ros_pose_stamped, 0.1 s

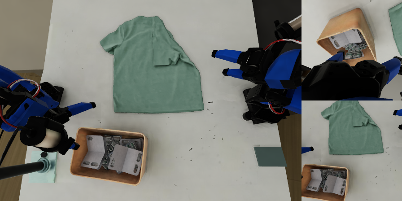R 60 -177 133, 28 62 -73, -36 -64 -68, 55. L -104 142 137, -33 -47 -82, 87 -49 -7, 83. Camera -108 -38 498, 23 7 -97, 3 -100 -7
right_pose: {position: {x: 0.0605, y: -0.1770, z: 0.1327}, orientation: {x: -0.904, y: 0.224, z: -0.066, w: 0.359}}
right_gripper: {position: 0.0553}
left_pose: {position: {x: -0.1043, y: 0.1416, z: 0.1372}, orientation: {x: 0.819, y: 0.489, z: -0.273, w: 0.122}}
left_gripper: {position: 0.0827}

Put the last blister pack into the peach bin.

right_pose: {position: {x: 0.0604, y: -0.1771, z: 0.1325}, orientation: {x: -0.903, y: 0.224, z: -0.066, w: 0.360}}
right_gripper: {position: 0.0700}
left_pose: {position: {x: -0.0386, y: 0.1559, z: 0.1402}, orientation: {x: 0.823, y: 0.458, z: -0.258, w: 0.214}}
left_gripper: {position: 0.0815}
